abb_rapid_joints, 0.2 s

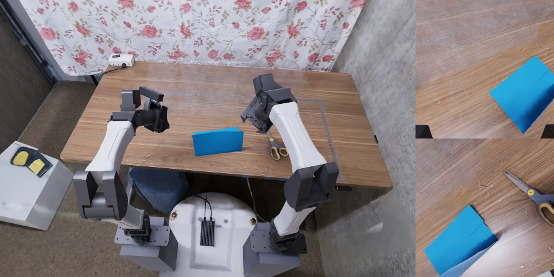R joints 15 96 100 -66 7 49, 362 -139 222, 49 0 -87, -51 -81 -29, 57. L joints 3 82 70 -33 29 19, 374 201 189, 65 -45 -61, -51 -86 10, 34. Camera -189 -11 918, 57 4 -82, 6 -100 -1
T_ROB_R: MoveAbsJ [15.0,95.6,100.2,-66.0,7.1,49.0], vmax, fine, tool0;
T_ROB_R: g_MoveTo 56.8;
T_ROB_L: MoveAbsJ [3.3,82.3,70.3,-32.7,29.3,18.7], vmax, fine, tool0;
T_ROB_L: g_MoveTo 33.6;

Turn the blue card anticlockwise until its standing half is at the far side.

T_ROB_R: MoveAbsJ [16.8,103.6,107.2,-76.3,3.9,64.2], vmax, fine, tool0;
T_ROB_R: g_MoveTo 58.4;
T_ROB_L: MoveAbsJ [2.3,88.9,71.0,-28.9,38.6,24.5], vmax, fine, tool0;
T_ROB_L: g_MoveTo 30.4;
